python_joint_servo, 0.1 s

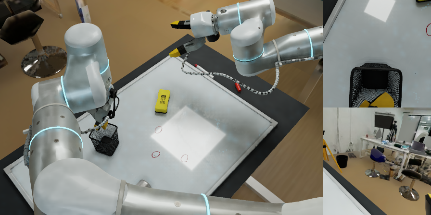R joints -83 68 -25 108 -7 96 -15, 942 -261 237, 75 56 -35, 64 -75 15, 134. L joints 104 40 9 73 74 16 -52, 876 160 132, 0 0 -100, -93 -37 0, 0. Camera 322 443 1018, 42 -44 -79, -73 -68 0
right.servo_j([-1.444, 1.178, -0.434, 1.877, -0.114, 1.681, -0.262])
right.gripper.move(0.134)
left.servo_j([1.817, 0.702, 0.162, 1.273, 1.292, 0.285, -0.902])
left.gripper.move(0.000)

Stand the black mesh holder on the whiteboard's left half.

left.gripper.move(0.040)
